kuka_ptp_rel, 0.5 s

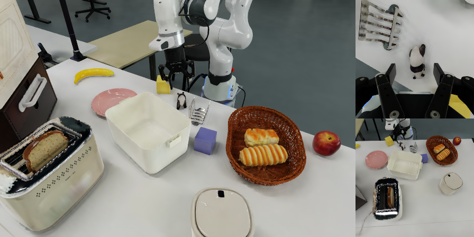R joints -5 -36 -6 -162 12 126 -48, 331 -16 93, 4 23 -97, 52 -84 -18, 68. Camera 1011 460 626, -62 -44 -65, -58 81 0

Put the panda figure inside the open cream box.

PTP_REL {A1 0.29, A2 1.54, A3 -0.44, A4 -0.76, A5 0.37, A6 1.56, A7 -1.09}
GRIP(67.6)
